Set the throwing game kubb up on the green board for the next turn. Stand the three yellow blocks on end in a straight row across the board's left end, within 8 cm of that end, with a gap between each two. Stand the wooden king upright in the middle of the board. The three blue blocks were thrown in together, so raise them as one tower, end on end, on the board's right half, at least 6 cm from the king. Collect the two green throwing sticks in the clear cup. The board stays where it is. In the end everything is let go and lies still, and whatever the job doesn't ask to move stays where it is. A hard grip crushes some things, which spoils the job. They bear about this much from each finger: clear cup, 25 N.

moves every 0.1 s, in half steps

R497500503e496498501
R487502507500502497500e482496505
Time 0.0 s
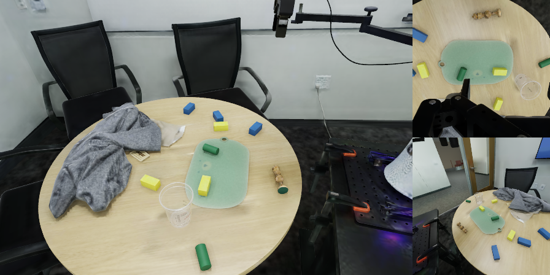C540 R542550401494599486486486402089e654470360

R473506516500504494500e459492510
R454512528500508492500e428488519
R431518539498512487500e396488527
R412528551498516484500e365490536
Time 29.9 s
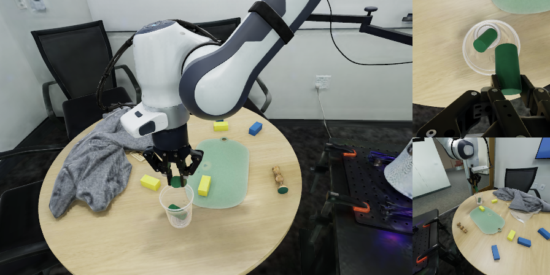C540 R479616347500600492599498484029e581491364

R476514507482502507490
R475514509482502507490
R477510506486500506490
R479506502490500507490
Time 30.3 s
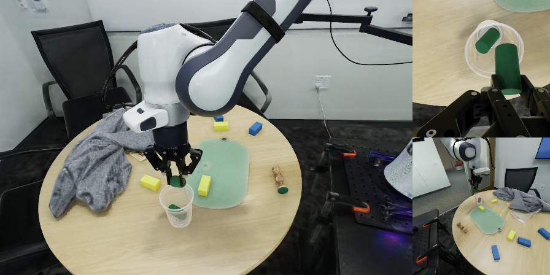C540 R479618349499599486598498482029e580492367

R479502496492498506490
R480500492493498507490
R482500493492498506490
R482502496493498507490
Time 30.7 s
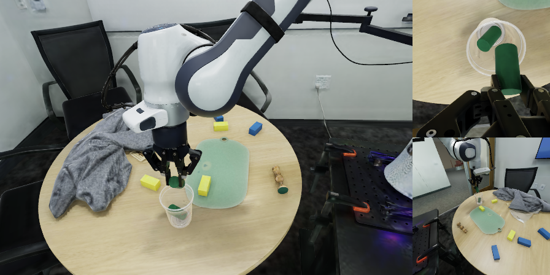C540 R478618348498599485598499482029e580492367

R484502502494498506490
R489502503
R494502500
R496500499
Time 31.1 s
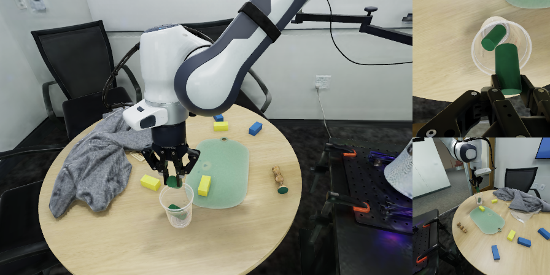C540 R476618349496598483598501483029e580492368

R497498497
R497498497
hold
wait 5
R501528501
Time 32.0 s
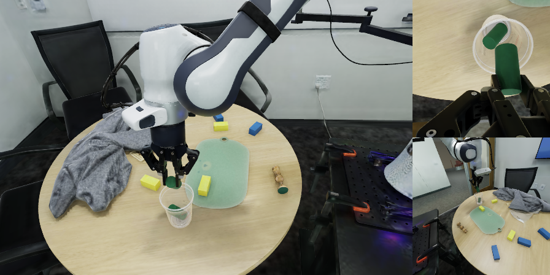C540 R476618349496598482599501483029e580493368

R501550501
R501564501
R500552503
R499546504
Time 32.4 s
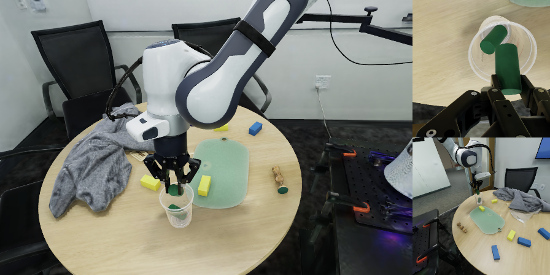C540 R477625348497598482598500482029e577496369

R497536506
R496530507
R497528509
R496526510
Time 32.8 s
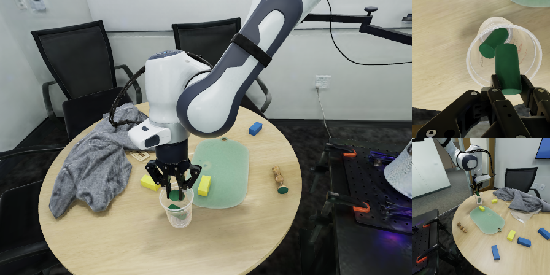C540 R477630348497598481598500482029e575498370

R496524510
R496522510
R497522509
R497520509
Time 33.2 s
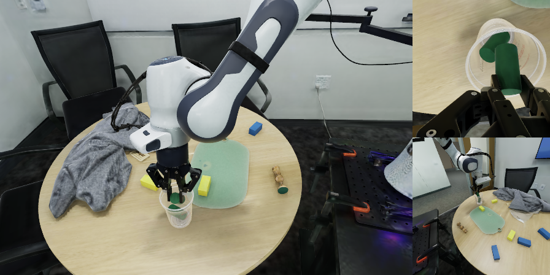C540 R477633348497598481598500482029e574500370

R497514509
R497508509
R496504510
R497502509506498500490
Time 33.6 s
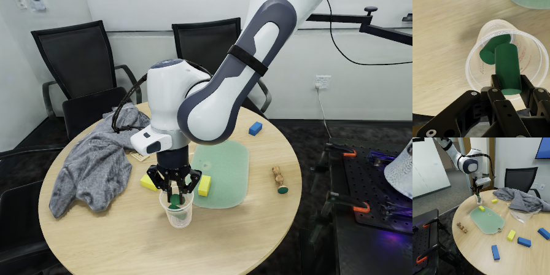C540 R477634348496598481598500482029e573501370

R497502509
R499502504
hold
hold
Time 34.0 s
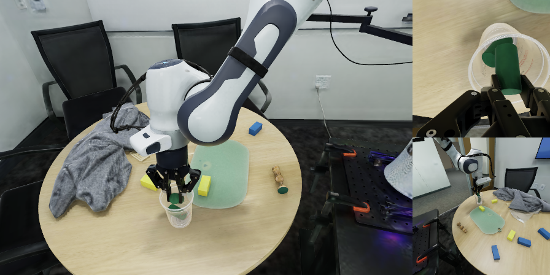C540 R476635349496598483599501483029e573501369

hold
hold
hold
R503500500500502500528
R503500500500502500528
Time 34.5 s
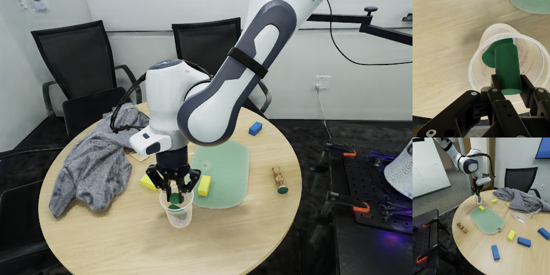C540 R476635349496598483599501483032e573501369

R503500500500502500528
R503500500500502500520
R501500499500500500511
hold
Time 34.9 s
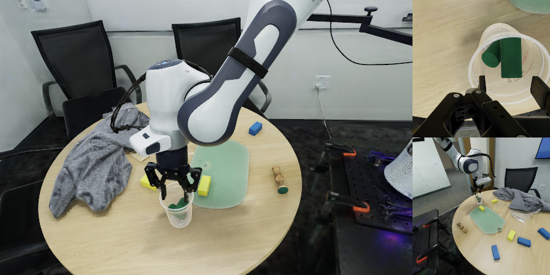C540 R476635349496598483598501482057e573501369

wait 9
R504466501
R506432506497500500500
R520430531490500502500
R539438557479502502500
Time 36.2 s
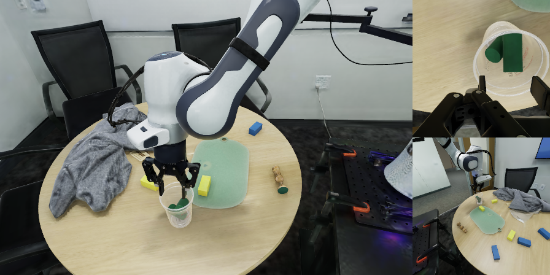C540 R475630350495598482598502482057e575499370

R546458559479502502500
R556482571473500502500
R559498568469498503500
R559504566463498506500
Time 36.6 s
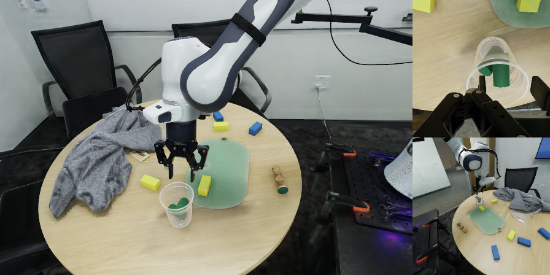C540 R480628360494596472598500480057e579496378

R558510570462498508500
R555516570461500509500
R548520563461498509500
R542532555459498510500
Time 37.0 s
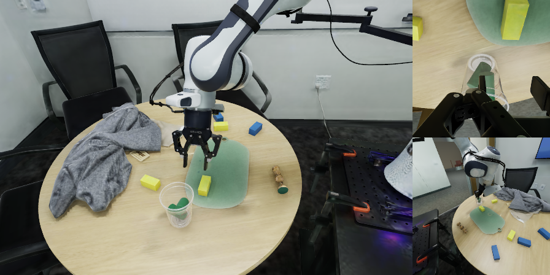C540 R489632374491589455598499478057e584497392

R535540548461498512500
R527542541462500513500
R515532528468500510500
R502528516472500512500
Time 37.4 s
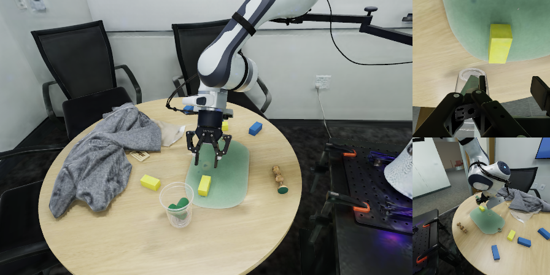C540 R496639382488581443597498477057e587503403

R490522507476498510500
R486520500479498510500
R484518499480498509500
R486514500482500510500
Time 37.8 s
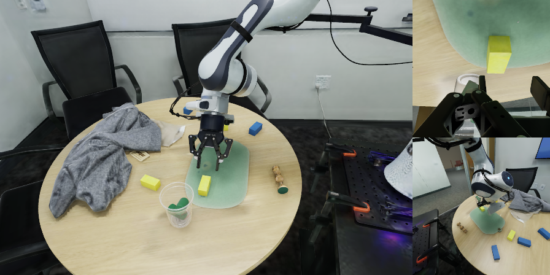C540 R497644383487578439597498478057e586508408

R486510503482500510500
R487506504483500509500
R487504504485500510500
R487504504485500510500
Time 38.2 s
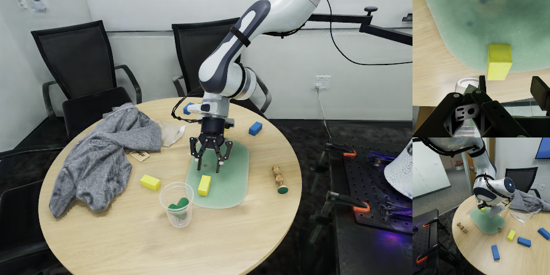C540 R497647384486575435597498477057e586512411

R487500502486500509500
R487496499487500507500
R486490497489500509500
R486488497492500509500
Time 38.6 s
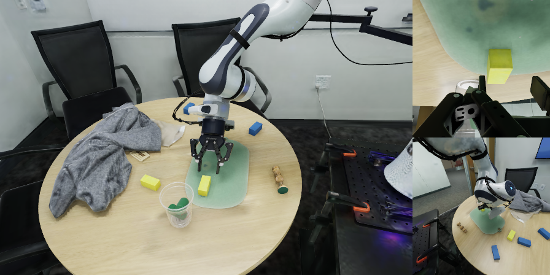C540 R497649384486574434597498477057e586514412

R486486497492500509500
R487486499492500509500
R492488500492500506500
R496494501494500503500
